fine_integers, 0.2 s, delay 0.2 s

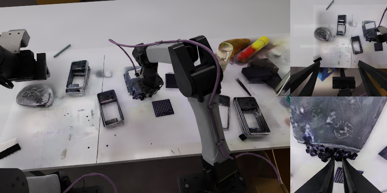R 398 -74 18, 2 1 -100, 31 -95 0, 17. L 270 273 320, 47 0 -88, 1 -100 0, 90. Camera -120 1 702, 59 -7 -80, -12 -99 0
39756,-7371,1783,-30963,-5002,-382,1685,26987,27256,32040,-30470,-111,-7586,8960

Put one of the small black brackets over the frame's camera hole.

39756,-7371,1782,-30961,-5013,-382,612,26985,27256,32046,-30471,-113,-7589,8960
